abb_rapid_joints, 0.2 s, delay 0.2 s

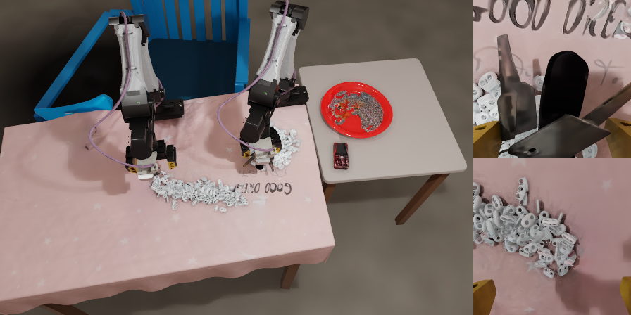R joints 0 84 59 -51 0 0, 297 -229 180, 23 0 -97, 0 -100 0, 93. L joints -28 87 53 -44 -6 -29, 265 108 141, 22 0 -97, 2 -100 1, 73. Camera 933 -42 1239, -52 6 -85, 13 99 -1
T_ROB_R: MoveAbsJ [0.2,84.4,59.0,-51.1,-0.2,0.0], vmax, fine, tool0;
T_ROB_R: g_MoveTo 93.3;
T_ROB_L: MoveAbsJ [-27.8,87.1,52.7,-43.9,-5.9,-28.7], vmax, fine, tool0;
T_ROB_L: g_MoveTo 72.7;

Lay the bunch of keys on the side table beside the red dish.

T_ROB_R: g_MoveTo 93.6;
T_ROB_L: MoveAbsJ [-14.4,85.7,52.2,-45.1,-8.8,-36.2], vmax, fine, tool0;
T_ROB_L: g_MoveTo 68.2;
